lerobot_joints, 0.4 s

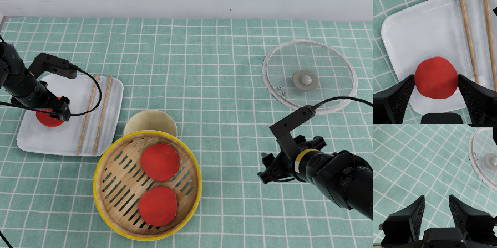R joints 23 94 -45 -19 11 7, 355 -161 78, 58 15 -80, 50 -84 21, 46. L joints 8 126 -103 -4 65 30, 466 372 52, 13 -4 -99, -33 -95 -1, 80. Camera 86 29 683, 48 1 -88, 2 -100 0
{"right_j1.pos": 22.9, "right_j2.pos": 93.6, "right_j3.pos": -45.4, "right_j4.pos": -18.9, "right_j5.pos": 11.5, "right_j6.pos": 6.6, "right_grip.pos": 46, "left_j1.pos": 8.2, "left_j2.pos": 125.8, "left_j3.pos": -102.8, "left_j4.pos": -3.6, "left_j5.pos": 64.7, "left_j6.pos": 30.0, "left_grip.pos": 81}

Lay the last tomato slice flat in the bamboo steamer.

{"right_j1.pos": 22.9, "right_j2.pos": 93.6, "right_j3.pos": -45.4, "right_j4.pos": -18.9, "right_j5.pos": 11.5, "right_j6.pos": 6.6, "right_grip.pos": 46, "left_j1.pos": 7.9, "left_j2.pos": 125.0, "left_j3.pos": -102.2, "left_j4.pos": -3.8, "left_j5.pos": 65.1, "left_j6.pos": 30.3, "left_grip.pos": 68}
